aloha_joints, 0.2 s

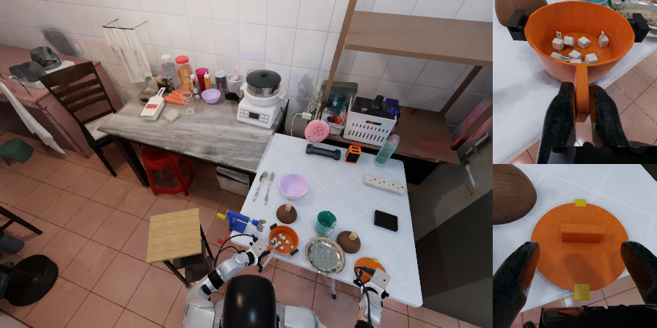R joints 27 -53 -26 12 63 23 1, 189 -475 57, 69 -46 -56, -56 -83 -1, 71. L joints -23 19 -41 -10 -26 41 -7, 283 -70 45, 47 -73 -49, -83 -56 3, 10. Camera -66 -7 1034, 65 4 -76, 4 -100 -2
[-0.402, 0.330, -0.716, -0.173, -0.448, 0.720, -0.130, 0.14, 0.470, -0.934, -0.457, 0.212, 1.107, 0.401, 0.015, 0.99]

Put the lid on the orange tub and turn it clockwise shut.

[-0.402, 0.330, -0.716, -0.173, -0.448, 0.720, -0.130, 0.00, 0.305, -0.943, -0.361, 0.423, 1.020, 0.339, 0.087, 1.00]
